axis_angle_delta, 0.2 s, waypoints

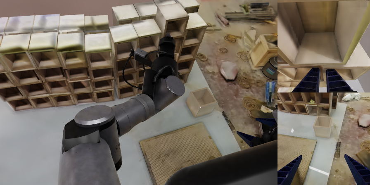R 246 -309 159, 78 24 -58, 26 -96 -4, 103. L 613 -114 311, 93 -36 0, 0 0 100, 14. Camera 51 188 806, 55 -20 -81, -29 -96 4

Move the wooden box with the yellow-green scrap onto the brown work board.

right position: 1.4 2.2 -0.6; rotation: 0.96 -0.04 -0.28 8.8
left rotation: -0.50 -0.55 0.67 0.1; gripper: 0.0
